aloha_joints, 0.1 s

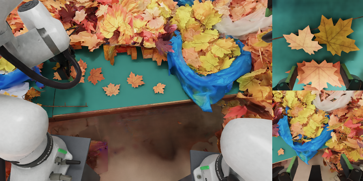R joints -4 -64 -6 -161 -3 126 -6, 347 -358 401, 49 -1 -87, 2 -100 2, 86. L joints -8 10 5 -158 -44 167 -51, 372 311 9, 3 -14 -99, 100 6 2, 86. Camera -119 -9 703, 52 3 -85, 11 -99 3
[-0.134, 0.183, 0.086, -2.760, -0.767, 2.920, -0.890, 1.00, -0.064, -1.110, -0.112, -2.805, -0.051, 2.200, -0.104, 1.00]

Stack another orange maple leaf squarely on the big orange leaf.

[-0.121, 0.196, 0.070, -2.754, -0.799, 2.931, -0.859, 1.00, -0.064, -1.110, -0.112, -2.805, -0.051, 2.200, -0.104, 1.00]
